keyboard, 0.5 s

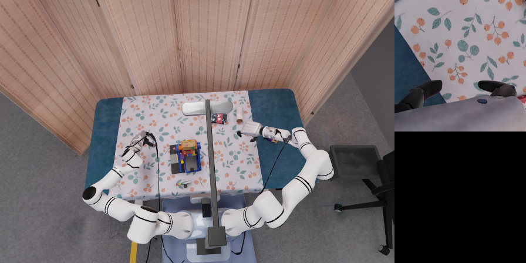R 253 1176 568, -11 98 -16, -88 -2 47, 52, tips -10 90 130, -21 132 150, -26 82 95, -39 82 75, -56 86 66. L -270 1192 557, 79 58 19, -42 31 85, 43, tips 18 90 121, 37 132 141, 39 81 90, 54 82 79, 65 87 60. Camera 1359, -2 89 46, 100 2 0

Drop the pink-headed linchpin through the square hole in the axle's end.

R> x2 L> a46 f27 w19 k2 q9 j9 x2
